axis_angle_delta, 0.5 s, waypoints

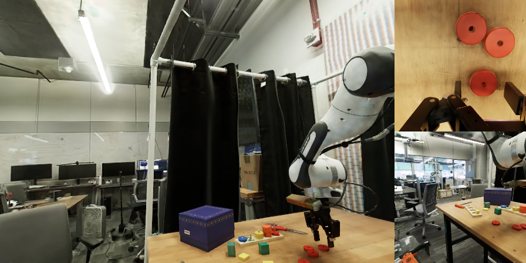R 496 -242 30, 0 0 -100, 99 -15 0, 54. Camera -44 499 369, 91 -40 14, -40 -92 -5

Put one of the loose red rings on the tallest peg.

position: 0.4 -0.2 -2.0; rotation: 0.03 0.57 0.82 0.8; gripper: 5.3
